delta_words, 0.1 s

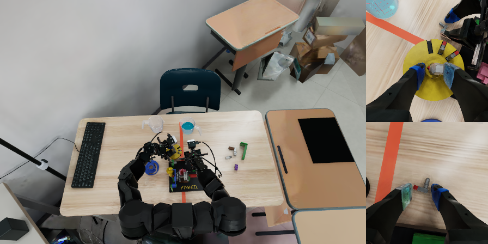R 29 1231 500, -12 77 62, 98 -1 19, 26. L -70 1156 483, 57 77 30, 47 -1 -88, 24. Camera 1242, -1 87 50, 100 2 0

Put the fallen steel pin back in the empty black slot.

R close 14 L right 0 close 14
